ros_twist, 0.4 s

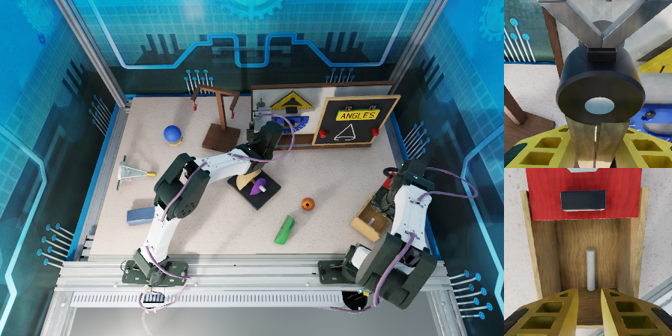R 168 -414 107, 13 -11 -99, -68 -73 0, 17. L 482 -32 158, 94 3 -33, 3 -100 0, 26. Camera -158 -4 961, 50 0 -87, -1 -100 -1

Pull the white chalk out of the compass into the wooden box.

right_twist: {linear: {x: 0.000, y: 0.000, z: 0.000}, angular: {x: 0.00, y: 0.00, z: 0.00}}
right_gripper: {position: 0.016}
left_twist: {linear: {x: 0.022, y: -0.007, z: -0.003}, angular: {x: 0.00, y: 0.01, z: -0.02}}
left_gripper: {position: 0.015}
